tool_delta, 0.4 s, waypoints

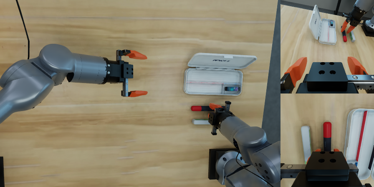R 324 708 -147, 0 99 16, 3 -16 99, 29. L 76 602 -21, 84 53 -10, -1 -17 -99, 90. Camera 734, 11 99 -12, 99 -11 0

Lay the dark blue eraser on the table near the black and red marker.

R494507480501500501501 L500500500500500500501
